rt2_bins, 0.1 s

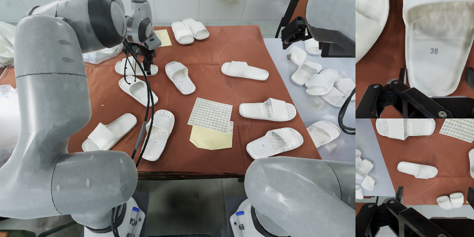R 352 -287 399, 49 1 -87, 0 100 1, 87. L 713 204 13, -1 1 -100, 100 -3 -1, 85. Camera -111 12 710, 58 4 -81, 4 -100 -2

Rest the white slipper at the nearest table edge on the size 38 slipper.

0 128 128 128 128 128 128 1 123 120 141 128 128 152 1
